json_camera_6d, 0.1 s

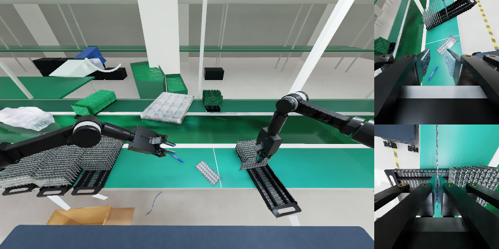R 390 196 694, 7 77 64, -15 -62 77, 0. L -73 119 622, 67 35 66, 1 88 -47, 30. Base. Camera 750, 0 -77 -63
{"right": {"position": [0.390, 0.196, 0.694], "rotation": [-0.986, 0.153, -0.071, -0.152, -0.623, 0.767], "gripper": 0.000}, "left": {"position": [-0.073, 0.119, 0.622], "rotation": [0.743, -0.323, -0.587, 0.009, 0.881, -0.473], "gripper": 0.030}, "base": [0.000, 0.000, 0.000]}

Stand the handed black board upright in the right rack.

{"right": {"position": [0.440, 0.199, 0.695], "rotation": [-0.984, 0.131, -0.117, -0.174, -0.619, 0.766], "gripper": 0.000}, "left": {"position": [-0.073, 0.119, 0.622], "rotation": [0.742, -0.322, -0.588, 0.008, 0.881, -0.473], "gripper": 0.033}, "base": [0.000, 0.000, -0.001]}
